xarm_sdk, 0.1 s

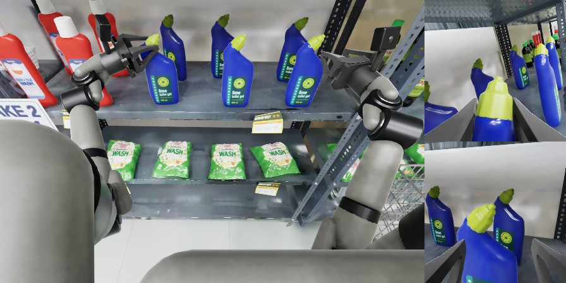R 599 -258 193, 95 26 14, 27 -96 0, 65. L 649 221 197, 45 -86 22, -82 -50 -27, 35. Base. Camera 66 60 419, 70 0 -71, 0 -100 0
right.set_servo_cartesian([599.0, -258.2, 192.5, 0.4, -82.1, -165.0])
right.set_gripper_position(615)
left.set_servo_cartesian([649.2, 220.7, 197.3, -50.6, -69.5, 170.1])
left.set_gripper_position(329)
base.move(0.0, 0.0, 0.0)

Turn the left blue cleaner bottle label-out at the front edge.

right.set_servo_cartesian([599.0, -258.3, 192.6, 0.7, -82.1, -165.3])
right.set_gripper_position(620)
left.set_servo_cartesian([649.7, 220.8, 201.5, -50.8, -69.0, 170.4])
left.set_gripper_position(551)
